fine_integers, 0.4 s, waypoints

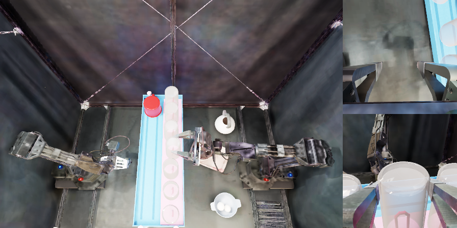R 42 -8 404, 10 99 -4, 99 -10 1, 55. L 44 273 83, 36 -28 -89, -17 -96 23, 62. Camera -208 -7 1213, 43 2 -90, 1 -100 -1
4183,-762,40409,-13110,-11924,-12666,5475,4397,27281,8315,28178,-1778,5614,6220

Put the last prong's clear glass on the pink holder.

4087,-570,40021,-13071,-11971,-12631,4126,4400,27272,8320,28178,-1790,5618,6219
